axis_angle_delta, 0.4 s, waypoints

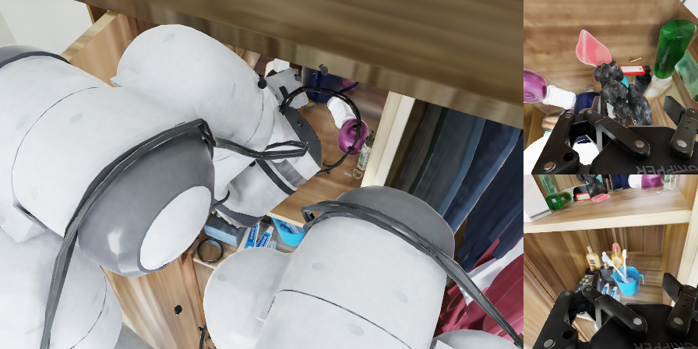R 308 28 -68, 93 21 -30, 16 -97 -18, 88. L 550 151 97, 67 5 -74, 9 99 14, 88. Camera -105 6 835, 56 13 -82, 22 -98 0

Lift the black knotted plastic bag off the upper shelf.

right position: 0.0 0.0 0.0; rotation: 0.80 -0.16 -0.57 0.4; gripper: 8.8
left position: 0.3 -0.1 -0.3; rotation: 0.79 0.18 0.59 0.4; gripper: 8.8
